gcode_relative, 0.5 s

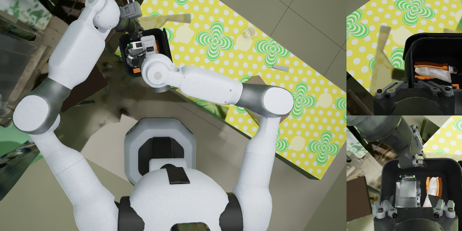R 522 119 219, 32 18 -93, 26 -96 -10, 76. L 617 103 166, 2 -41 -91, -97 -22 8, 7. Camera 362 91 1156, -9 -11 -99, 1 -99 11

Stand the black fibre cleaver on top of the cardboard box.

T1 G91 G1 X11.2 Y11.3 Z-36.2 A0.0 B0.0 C0.0 S76.3
T2 G91 G1 X0.0 Y0.0 Z0.0 A0.0 B0.0 C0.0 S0.0
